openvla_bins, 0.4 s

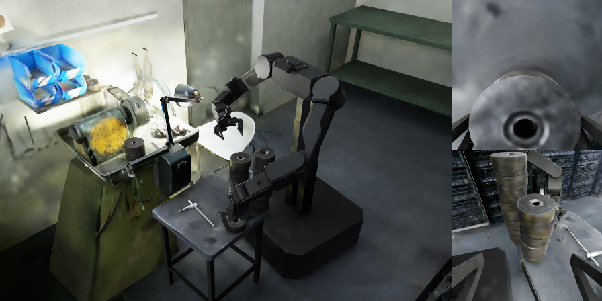R 33 -75 1993, 34 77 -54, -93 21 -29, 100. L 46 332 1830, -9 68 73, 93 -21 30, 100. Camera 1332, 0 -83 -56

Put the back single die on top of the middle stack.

128 128 128 128 128 128 255 128 128 128 127 128 128 192
